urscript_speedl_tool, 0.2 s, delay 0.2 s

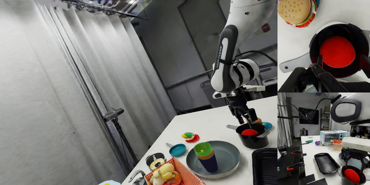R 391 413 651, -1 100 0, 0 0 -100, 67. Camera 519, -3 7 100, 90 43 0

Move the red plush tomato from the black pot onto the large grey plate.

speedl(in_tool([0.000, -0.001, 0.059, 0.00, 0.00, 0.00]), a=5)
rq_move(60)
